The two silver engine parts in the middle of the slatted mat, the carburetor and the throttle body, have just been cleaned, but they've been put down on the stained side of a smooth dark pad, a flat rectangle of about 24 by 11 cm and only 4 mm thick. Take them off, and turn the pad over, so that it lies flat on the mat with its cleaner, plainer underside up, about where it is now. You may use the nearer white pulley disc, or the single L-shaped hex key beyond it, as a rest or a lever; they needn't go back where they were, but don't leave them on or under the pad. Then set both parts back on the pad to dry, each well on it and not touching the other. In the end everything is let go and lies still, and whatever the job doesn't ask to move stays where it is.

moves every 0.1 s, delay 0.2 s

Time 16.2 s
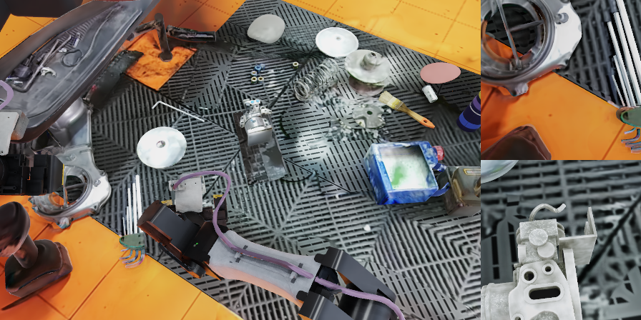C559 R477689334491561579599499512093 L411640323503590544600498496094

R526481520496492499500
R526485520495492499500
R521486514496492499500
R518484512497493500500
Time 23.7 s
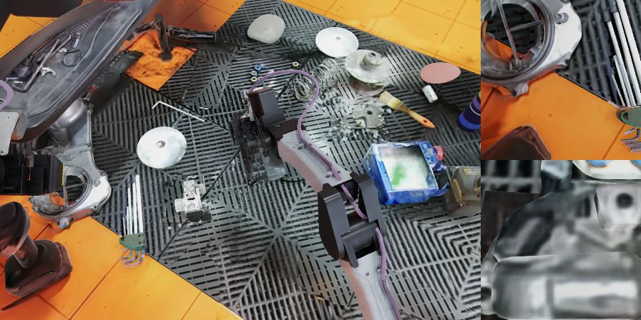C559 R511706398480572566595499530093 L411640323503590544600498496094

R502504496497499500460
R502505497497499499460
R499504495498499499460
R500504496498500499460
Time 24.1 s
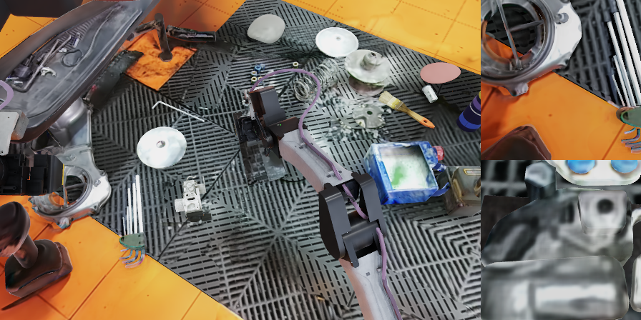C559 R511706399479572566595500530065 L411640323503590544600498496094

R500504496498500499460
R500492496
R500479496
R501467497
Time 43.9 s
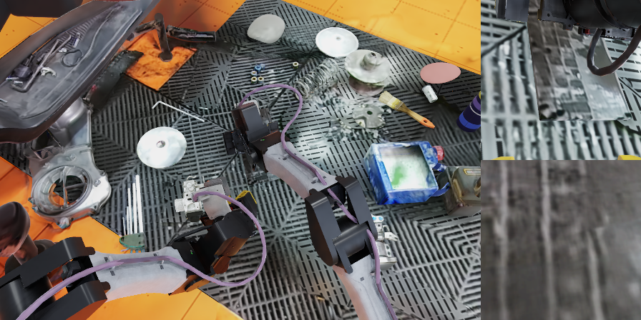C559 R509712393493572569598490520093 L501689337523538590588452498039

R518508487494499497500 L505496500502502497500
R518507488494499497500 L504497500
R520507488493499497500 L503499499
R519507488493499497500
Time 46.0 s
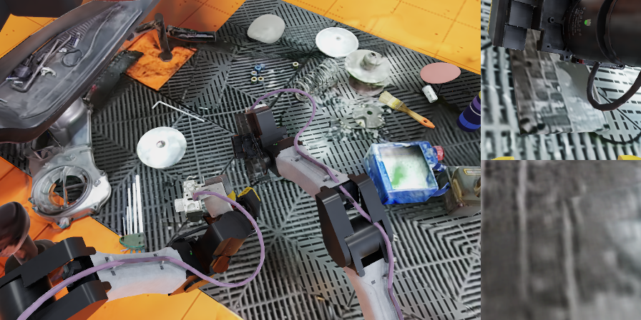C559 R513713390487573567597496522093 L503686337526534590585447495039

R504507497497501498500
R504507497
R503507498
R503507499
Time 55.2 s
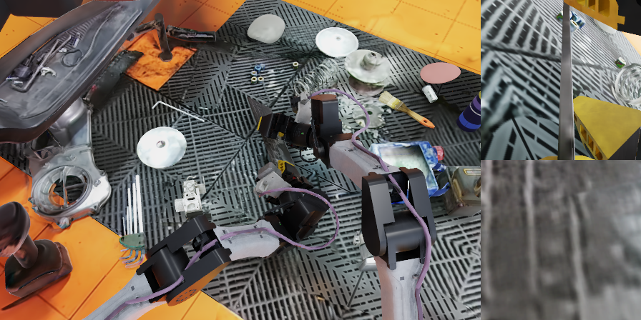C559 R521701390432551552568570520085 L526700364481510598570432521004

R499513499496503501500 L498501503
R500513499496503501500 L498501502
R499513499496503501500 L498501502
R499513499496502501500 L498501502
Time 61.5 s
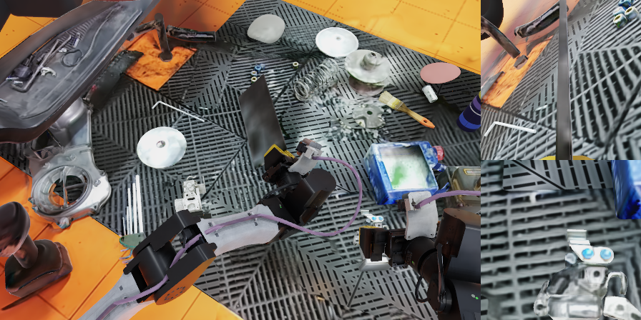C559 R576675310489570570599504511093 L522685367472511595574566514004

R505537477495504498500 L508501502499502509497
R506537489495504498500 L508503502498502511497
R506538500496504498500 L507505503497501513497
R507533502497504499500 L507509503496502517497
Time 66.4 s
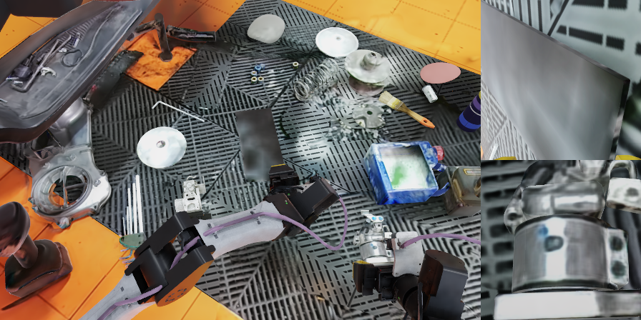C559 R578698300494575566600502507094 L526706357488552584512585449037

R501510537509498497500 L472464479503483477508
R501504536510498497500 L467474476503482477510
R501501534511499497500 L464480475503482477506
R502496526510500497500 L462483475504482477510
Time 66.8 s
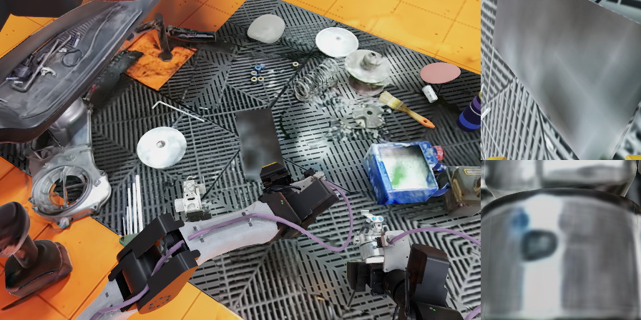C559 R578709303493579561600503507094 L523698353488553584533582453044

R501493519509500498500 L463482476505482476507
R501491513507501498500 L464480477505482474509
R501493509505501498500 L465479478506482473506
R500496506503500499460 L466479478506482473509
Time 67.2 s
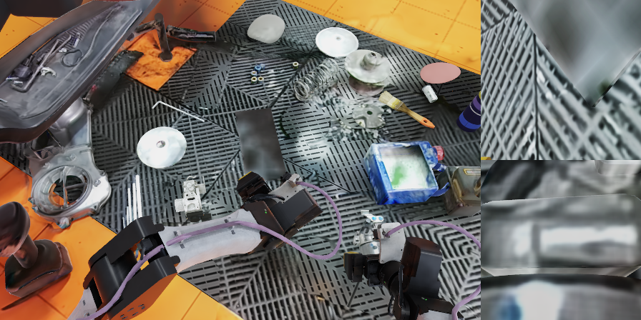C559 R578711309493576565600502509094 L512697345484556581555574460056

R500497504502500499460 L466481477505482474507
R500498503501500499460 L466484477505483474510
R499498503501500499460 L465486476504483475506
R500498503501500500460 L464487476504483475509
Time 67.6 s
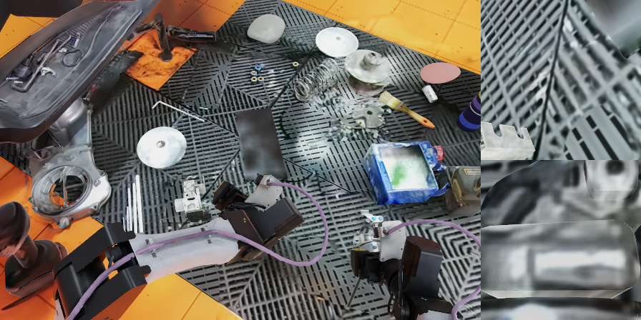C559 R578709311494574567600501508066 L501694339483557581576560474067

R500498503501500500460 L464487476504483475506
R500486502 L463489476504483475510
R500473502 L463490475504483476506
R500462502 L464492477503483477509
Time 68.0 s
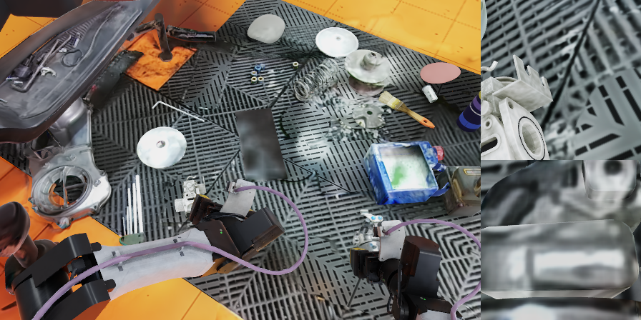C559 R578709311494574567600500508066 L490692332484558580592538491080

R501453506 L467493480503485479506
R501457510505499499490 L474495484502488484500
R501469508505499499490 L475500488502490487505
R500480506504499500490 L476503491502491489505
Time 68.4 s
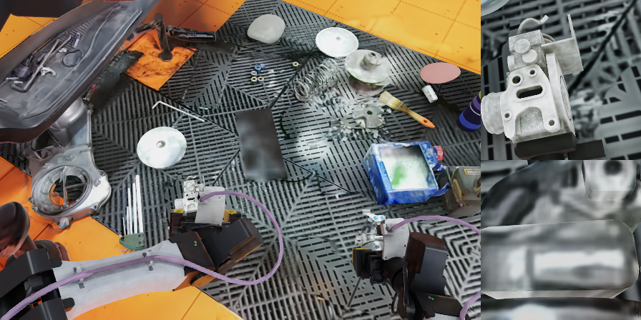C559 R578703310494576565600501508066 L481690326485559579598517506090

R500483506504499500490 L477504493501492492500
R501480510506500499490 L483503497501494494500
R502478512507499499490 L486503502502496496500
R502477513508499499490 L486505503502497498500
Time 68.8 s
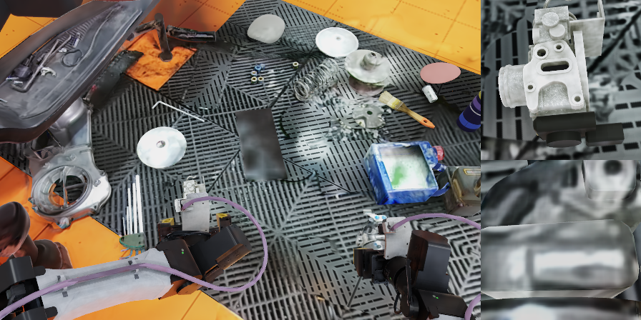C559 R578702308494577563600502508066 L477692323486561578599506513094

R502478513508499499490 L486505502
R501483510507500499490 L488504503
R500491506504499500490 L488505503501498501500
R500497503 L487505502
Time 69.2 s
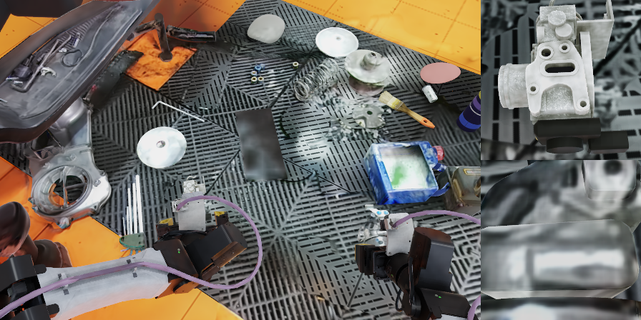C559 R578698310494575566600501508066 L476693324487560579599501515094

R500498503 L488505500500499503500
R499499503 L488505498499499504500
R500499503 L488505497499499505500
R500499502 L488505497499499505500
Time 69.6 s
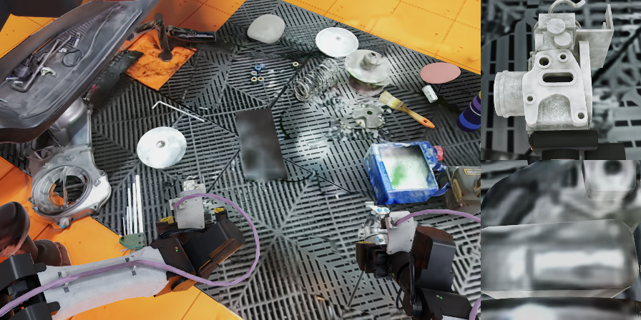C559 R578697311494574567600501508066 L476694326488560579599498517094

L487504497499499505500
L488504497499499505500
L491502498500500504500
L494499499
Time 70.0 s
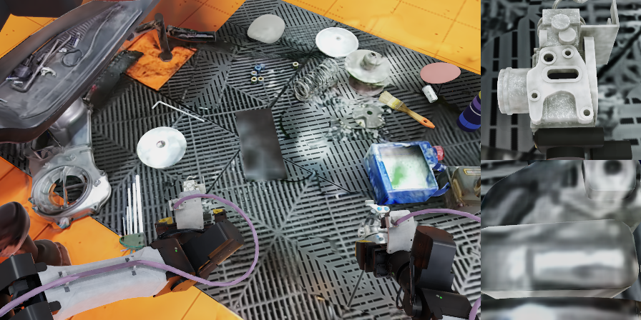C559 R578697311493573568600501509066 L475694326488560579599499517094

L497497500
L498495501
L500494501
L500495501
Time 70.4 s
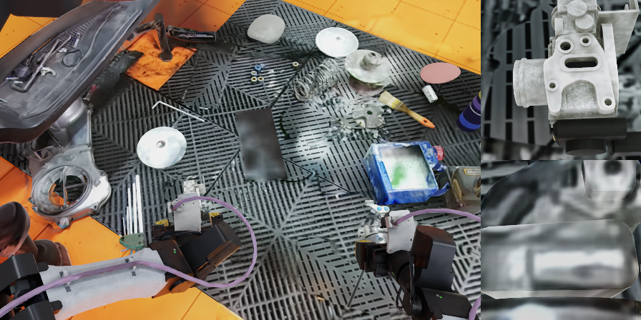C559 R578697311493573568600501509066 L473696325485561578599503516094

L500496501
hold
hold
hold
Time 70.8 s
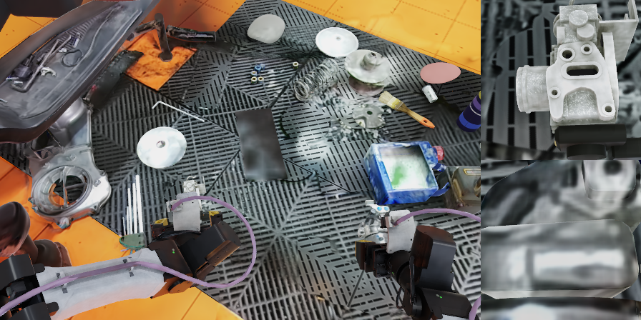C559 R578697311493573568600501509066 L473695325485560579599503517094

hold
R487499506
R473497511
R463496516
R465494522501504500490
R473493526501507500490
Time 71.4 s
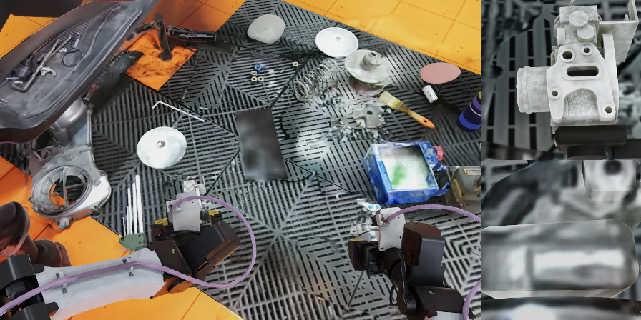C559 R571697313490574567599501514066 L473695325485560579599503517094

R478492528502509499490
R480491532503509499490
R479492534503508499490
R480493534503507499490
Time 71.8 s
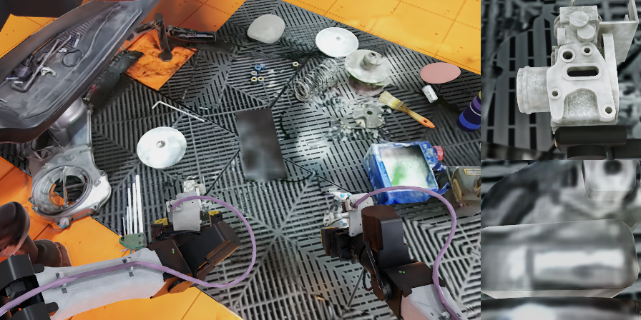C559 R558696320488575565599501517066 L473695325485560579599503517094

R481493535503507499490
R481493536503506499490
R482494537502506499490
R482495538502505499490
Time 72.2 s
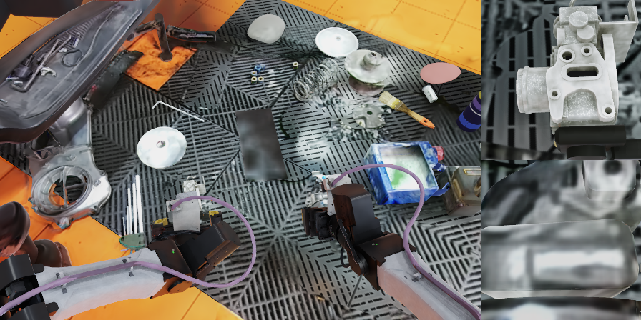C559 R549694331488575566599501516066 L473695325485560579599502517094

R482497537502505498490
R483498536502504498490
R483500536501504498490
R484501536501504498490
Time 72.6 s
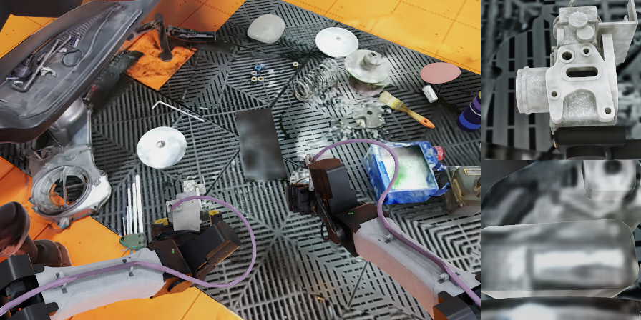C559 R540693344488574566599502515066 L473695325485560579599502517094

R485502536501504497490
R486505534500504497490
R486507533499504497490
R487509533498504496490
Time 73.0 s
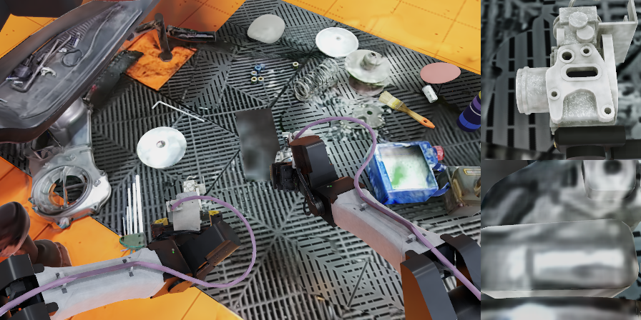C559 R532692357487572568599503516066 L473695325485560579599502517094

R487510532497504496490
R487510532497503496490
R487511531497503496490
R487512530497503496490
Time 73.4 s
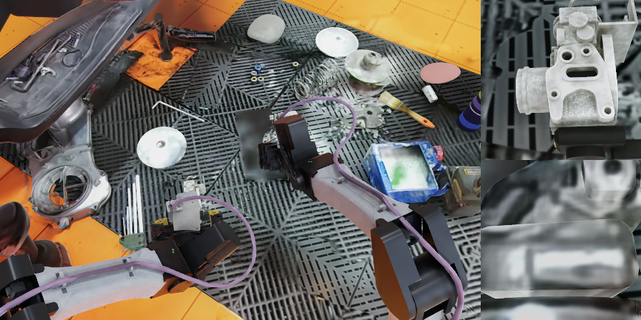C559 R525693371486571569599503516066 L473695325485560579599502517094

R487513530496503496490
R488513526496503496490
R488517526496503496490
R488521525496503496490
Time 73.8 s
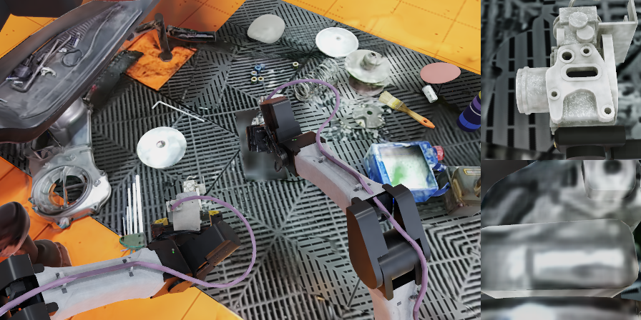C559 R519694382486571569599503517066 L473695325485560579599502517094

R494520515496503495490
R497525508495503495490
R499527504495503495490
R499527505496503496490
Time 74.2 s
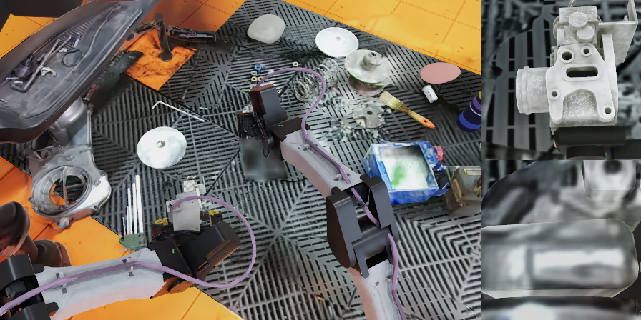C559 R513698394486571569598503517066 L473695325485560579599502517094

R500528503497503496490
R502527497497503496490
R503523496498503497490
R502514497500503497490
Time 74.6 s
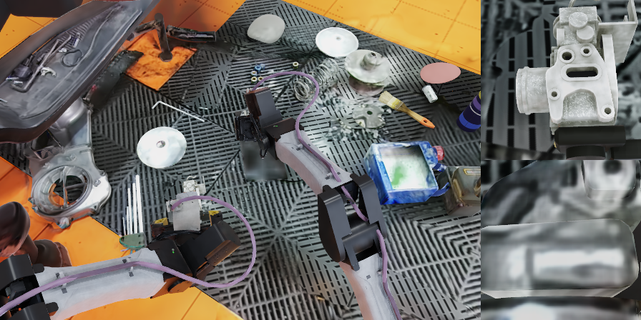C559 R512705397486573567598502517066 L473695325485560579599502517094

R502509498500503497490
R502509497500503497529
R503510496499503497529
R503511495499503497525
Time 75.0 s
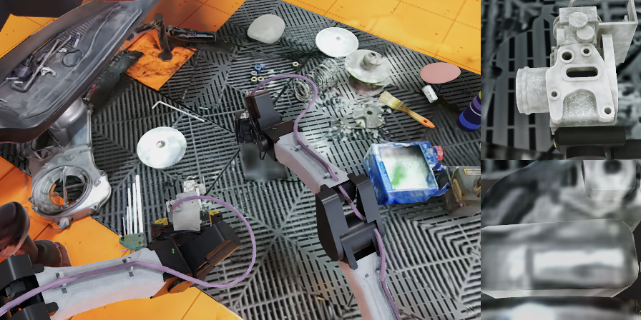C559 R512707397486573567598502517067 L473695325485560579599502517094

R505516490495503496500
R506519488494503495500
R506520488493502496500
R507519488493501496500
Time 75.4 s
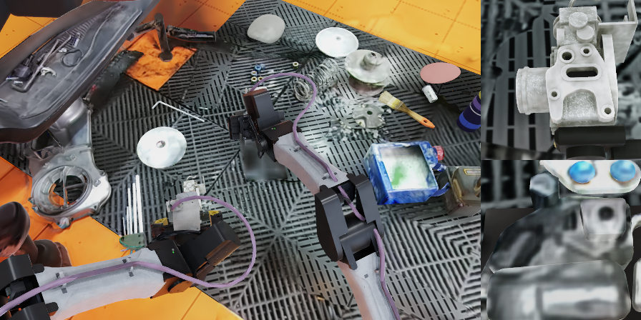C559 R511705399486569571599503517093 L473695325485560579599502517094

R506516490494501497500
R504511494496500498500
R502505498 L499510509
L497520518
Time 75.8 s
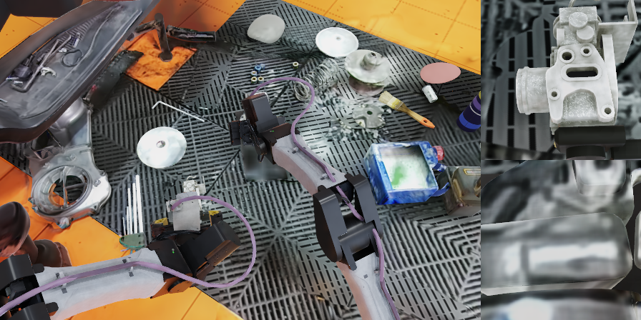C559 R512709396490573568599500515093 L473695325485560579599502517094

R502490492 L496527526
R503479483 L497533527
R503465476 L501530526
R501446475503499502500 L504525525
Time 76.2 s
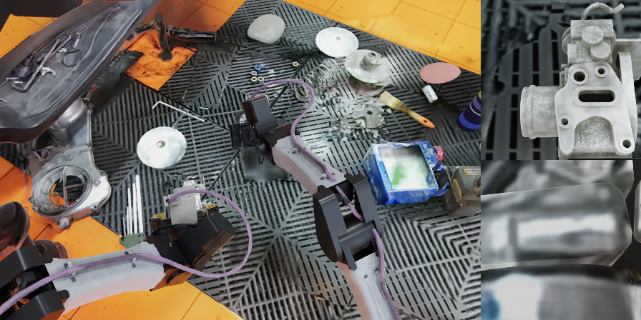C559 R513711394491575566599499514093 L470699331483559579598502519094

R497448485505499502500 L505517518500503499500
R500449484505500502500 L505515514
R506455480504500502500 L505514513
R508466479 L504514511
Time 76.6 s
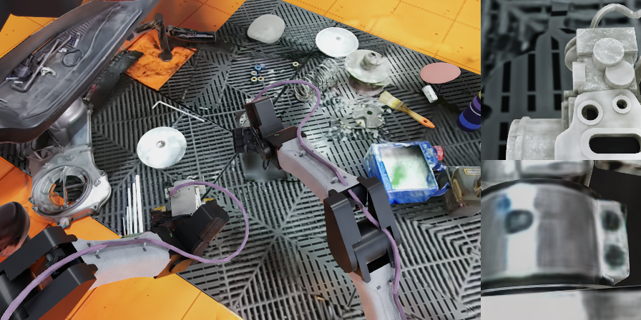C559 R514702387491575565599499515093 L468705338483560578598503519094

R513464478 L504512508
R517462479503501502500 L505507504
R520465478 L506505503
R525466481503500502500 L505506502
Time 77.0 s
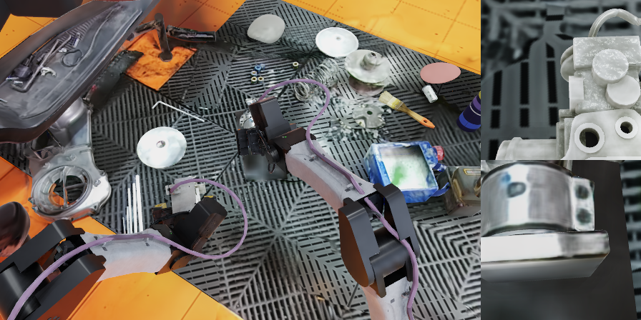C559 R518695379491576564599499515093 L468707340484560579598502518094

R530469480503500502500 L504506502
R537474479 L504505502
R539475480502500502500 L503502502500500499460
R536474481502499502500 L503499502500500499460
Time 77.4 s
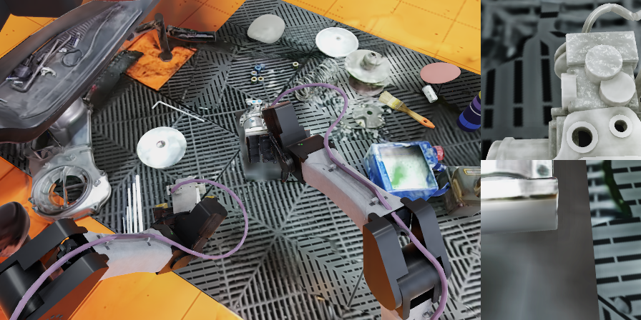C559 R525689370492577563599499514093 L469709340485560578598503517094

R533475483503498502500 L502499501500500499460
R524479486503497502500 L500499500500500500460
R521483487502496502500 L500499500500500500460
R517485489502496501500 L500499500500500500460
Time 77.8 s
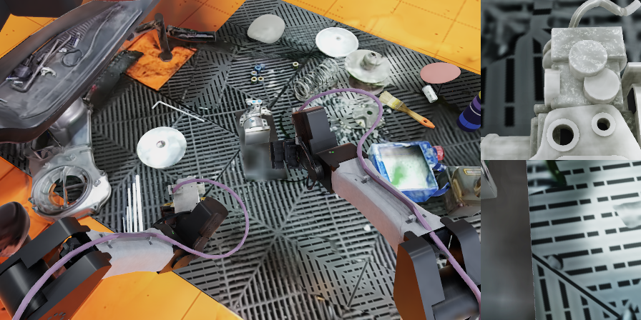C559 R538685363494577563599499511093 L470709341486561578599502517065

R516486489502497501500
R515485491502497501500
R512485493502497501500
R510487494502497501500
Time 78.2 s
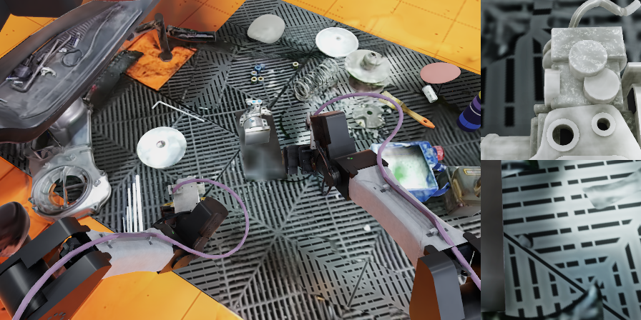C559 R544683359494578563599499511093 L470709341486561578599502517065

R509489494501497501500
R508490494501497501500
R508489494502498501500
R508489494502498501500
